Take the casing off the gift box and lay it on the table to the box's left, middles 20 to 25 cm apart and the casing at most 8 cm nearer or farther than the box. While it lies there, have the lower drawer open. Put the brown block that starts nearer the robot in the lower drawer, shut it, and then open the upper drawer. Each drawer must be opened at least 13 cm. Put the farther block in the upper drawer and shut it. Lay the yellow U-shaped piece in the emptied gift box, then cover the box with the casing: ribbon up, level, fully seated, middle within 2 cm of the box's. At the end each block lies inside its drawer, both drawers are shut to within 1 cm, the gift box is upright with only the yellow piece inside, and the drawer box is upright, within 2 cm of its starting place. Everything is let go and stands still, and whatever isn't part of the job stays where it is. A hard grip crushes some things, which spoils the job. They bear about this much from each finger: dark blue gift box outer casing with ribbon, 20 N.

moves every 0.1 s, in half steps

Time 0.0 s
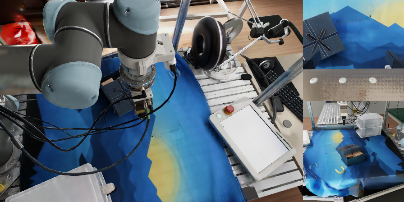C563 R500645321501600503477497597110

R496510514504490500460
R493520525506480501460
R486542551514462502460
R480552566518450502460
R474568588524436505463
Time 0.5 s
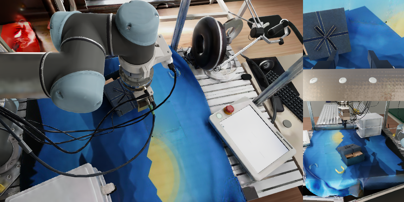C563 R497652330498599512454488588043

R473574596524428505478
R472584602526424505493
R473582600526424505500
R475578582520442504500
R479574562514460502500
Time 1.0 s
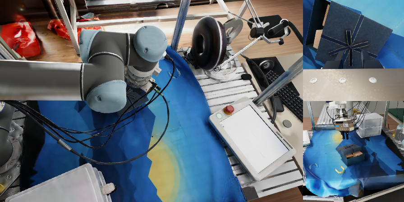C563 R491670351484595525417473550029

R484560534506482501500
R490544521504490500500
R495522509
R499510506
hold
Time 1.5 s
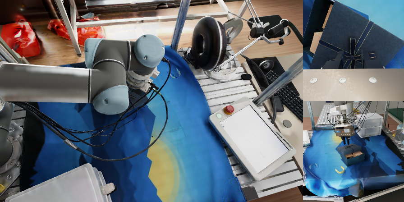C563 R489677355482595527415472544029

hold
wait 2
R500512504
R497526508
R495532509
R493528507
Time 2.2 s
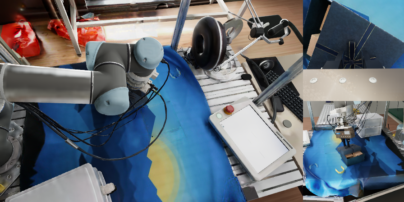C563 R489681356482595527414472543029

R496516504500502500495
R498508502500502500495
R498502500500502500490
R498500500500500500490
R498500500500500500490
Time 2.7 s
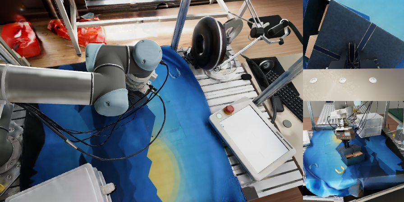C563 R489683356483595527415472544016

R500498500500500500492
R500498500500500500493
hold
hold
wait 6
R500482500496500498500
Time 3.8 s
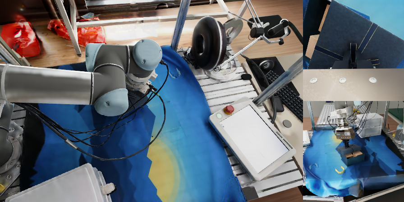C563 R489682356483595527415472544009

R500462500494500497500
R497438506489504495500
R493428511487510494500
R476446535486530496500
R464470552488548499500
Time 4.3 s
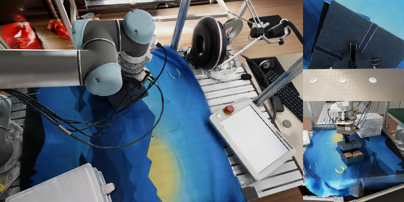C563 R486670360488597520420479556009

R447496578488570501500
R439502590486580502500
R432508599485588504500
R432508599485588504500
R432508599485588504500
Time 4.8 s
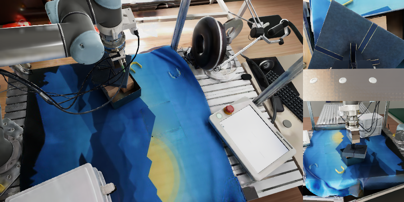C563 R473670381497599514470486594009

R432506599483586504500
R434510599483586504500
R434514599484586502500
R442540588488578503500
R449560577490566503500
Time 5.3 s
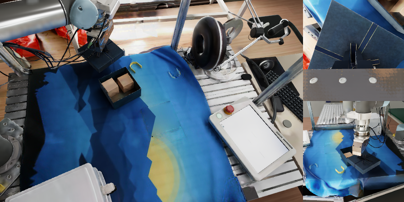C563 R458674402501600503534497594009

R468588547494542503500
R481600526494524501500
R495584506498508500500
R496562502
R498530498
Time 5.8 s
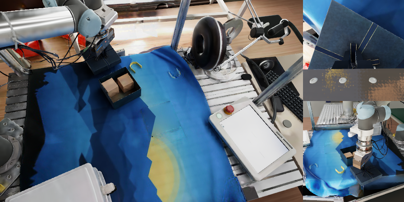C563 R455690408500600501548499588009

R498518498
R500506498
R500506498
hold
hold
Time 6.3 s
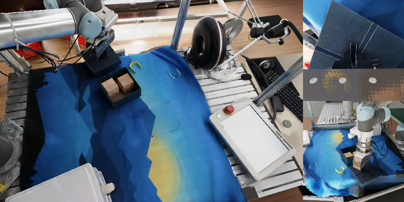C563 R455691407500600500548500588009

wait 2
R500508500
R498514502
R498518502
R498518502
R498510500500500500520
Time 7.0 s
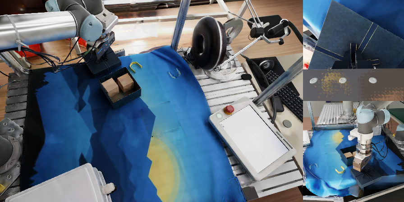C563 R455694407500600500548500588012

R498504500500500500520
R500500500500500500513
hold
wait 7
R503500508
R508500517
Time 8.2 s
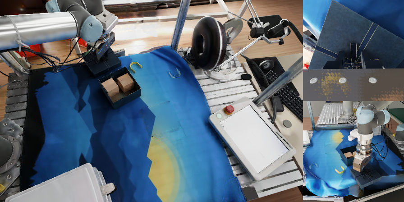C563 R455695408500600500548500588028

R510500519
R508500515
R503500508
R502500504
hold
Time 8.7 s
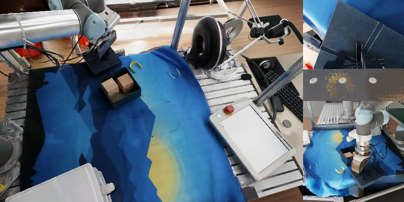C563 R456695410500600500548500588028

hold
R497496494
R491492487
R491466487
R495444491
R504416480500496502500
R508406465500494504500
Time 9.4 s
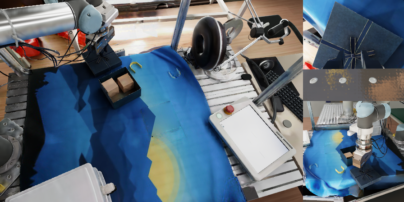C563 R455684407499600500547501588028

R517426423501486510527
R522456394500480514527
R528486362502474518516
R529492354502474518500
R529496348502474520500
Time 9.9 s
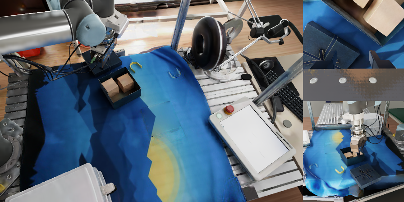C563 R461677381487599499531505595055

R529496350500474520500
R529498350500472520500
R529498348500472520500
R529498348502472520500
R529496348502474520500
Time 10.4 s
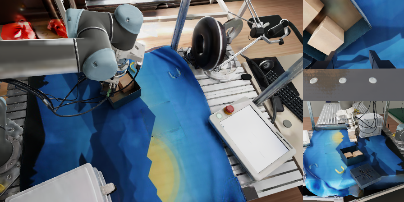C563 R467676347471596495509508599055

R531498349502474520500
R531498349500474520500
R531498349500472520500
R529498348502472520500
R531498349502472520500
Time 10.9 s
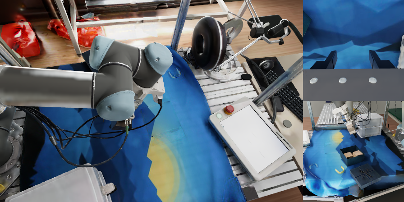C563 R474675313458590488487507599055

R531498349502474520500
R531502349500474518500
R531506349500476518500
R531512351500476516500
R533514351500478516500
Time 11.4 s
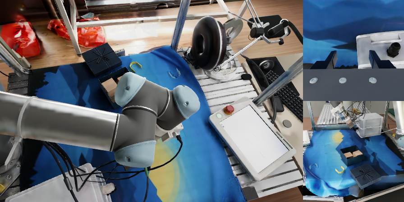C563 R482677279449584479467503594055

R528518364500480514500
R526518378501484512500
R507522418501490508500
R494522447502494504500
R486516480
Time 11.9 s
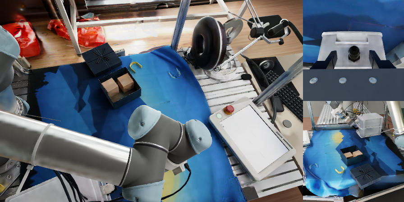C563 R484681258445580475458500591055

R493504491
hold
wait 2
R487510492
R474520485
R464528482
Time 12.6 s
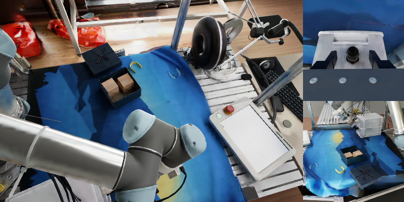C563 R481684256445580475458500591055

R466526482
R479516490498500500460
R491506495498500500460
R500500500500500500460
R498500500500500500477
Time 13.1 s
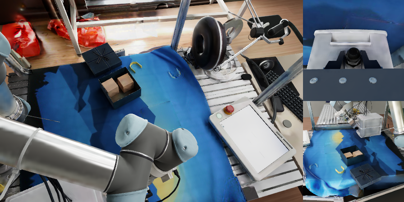C563 R478686255445580474458500591024

R498500500500500500477
R498500500500502500477
hold
hold
hold
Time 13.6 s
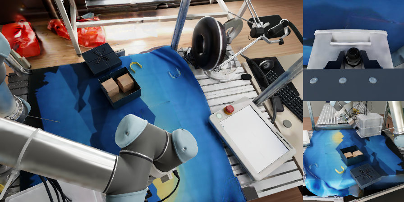C563 R477686255445580475458500591024

hold
R517502508
R534502516
R559502529
R569502534
R588502542
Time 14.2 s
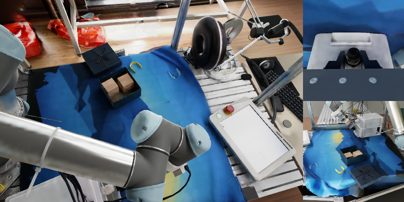C563 R488686259445580475458500591024

R597502547
R603502550
R599502550
R576502539
R555502528
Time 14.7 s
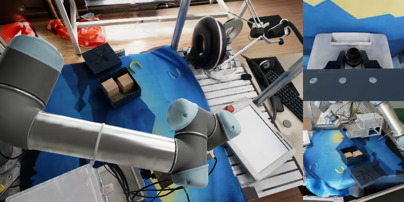C563 R508686269445580475458500591024

R524502515
R511502507
hold
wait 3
R500502502500500500525
R500502502500500500525
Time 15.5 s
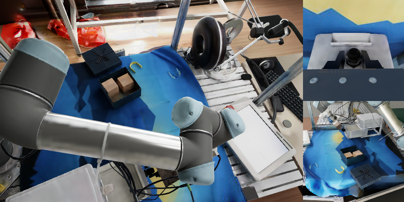C563 R511687270445580475458500591036

R498500500500498500520
hold
hold
R502496500
hold
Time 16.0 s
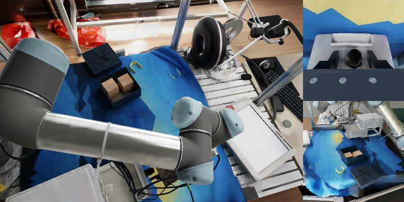C563 R510687270445580475458500591048

R506476501500500496500
R510458501503500494500
R511440509505500491500
R511436513507500489500
R489456541508498487522
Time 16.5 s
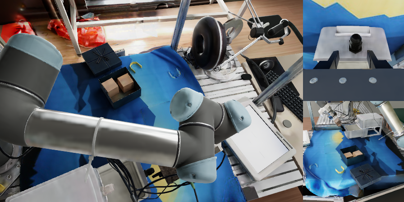C563 R512677272450584477458500591052

R474478566508496487522
R448498601510494483512
R442500618510494481500
R431502631512492479500
R434502633512492481500
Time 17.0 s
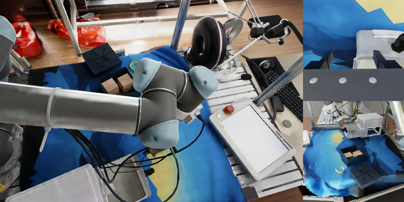C563 R501676296463591482453499588069

R432502633512492479500
R432502633512492479500
R430502633512492479500
R432502633512492481500
R432502633512492479500
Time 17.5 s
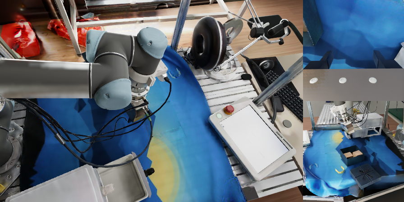C563 R485676326480597489447498585069

R432502633512492479500
R432502633512492479500
R432502633510494481500
R438506622510494481500
R443508610510494483500
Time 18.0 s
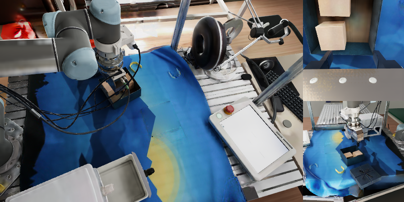C563 R471676356496600497442500582069

R461518574507494489500
R477526546505496494500
R492522513
R495512506
R498504500
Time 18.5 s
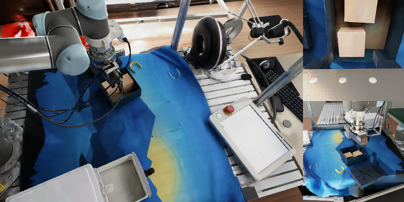C563 R467679364500600500440500580069

R498504500
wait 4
R500518500
R498536500
R498556500
R500564500
R500556502
